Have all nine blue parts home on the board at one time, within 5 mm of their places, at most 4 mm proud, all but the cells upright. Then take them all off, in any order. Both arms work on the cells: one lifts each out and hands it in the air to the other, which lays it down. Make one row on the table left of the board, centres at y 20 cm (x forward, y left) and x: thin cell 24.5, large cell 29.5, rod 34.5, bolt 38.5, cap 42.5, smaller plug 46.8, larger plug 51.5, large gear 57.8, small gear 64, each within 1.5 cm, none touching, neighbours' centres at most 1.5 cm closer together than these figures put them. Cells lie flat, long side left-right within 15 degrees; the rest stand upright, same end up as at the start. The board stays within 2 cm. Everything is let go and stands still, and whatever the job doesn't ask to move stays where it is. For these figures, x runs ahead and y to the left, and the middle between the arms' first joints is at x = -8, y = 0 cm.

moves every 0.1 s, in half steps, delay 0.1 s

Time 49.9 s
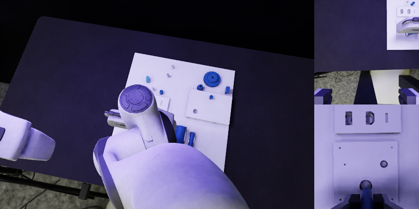C570 R489688297500600500598500479015e516555221 L427626275501600498598499479078e403539163

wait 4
R500504500
R500510500
R500516500
R500518500
R499518502
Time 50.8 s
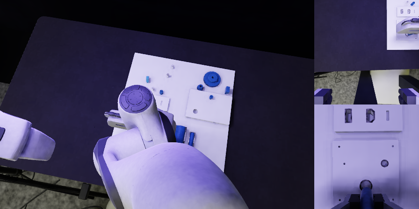C570 R488689297500600500598500480015e516555222 L427626275501600498598499479078e403539163

R499518502
R499514504
R499512504
R498510506
